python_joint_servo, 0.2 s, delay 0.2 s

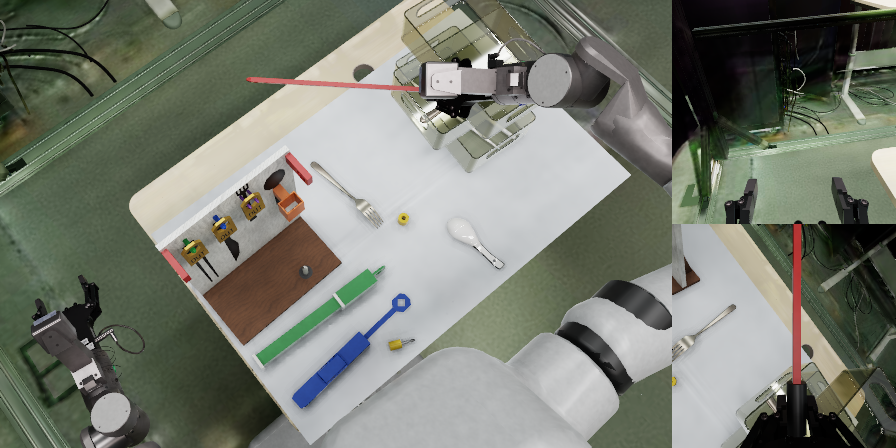R joints -52 68 48 -115 18 28 42, 407 -421 281, 62 17 -76, 68 -61 41, 18. L joints -2 14 10 -77 -11 3 -1, 577 246 120, 95 -13 -27, -14 -99 -3, 70. Camera 109 34 1206, 23 -20 -95, -64 -77 0
right.servo_j([-0.910, 1.193, 0.834, -2.011, 0.322, 0.493, 0.727])
right.gripper.move(0.018)
left.servo_j([-0.037, 0.238, 0.173, -1.343, -0.197, 0.055, -0.021])
left.gripper.move(0.070)

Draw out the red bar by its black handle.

right.servo_j([-0.760, 1.302, 0.595, -2.083, 0.652, 0.858, 0.440])
right.gripper.move(0.000)
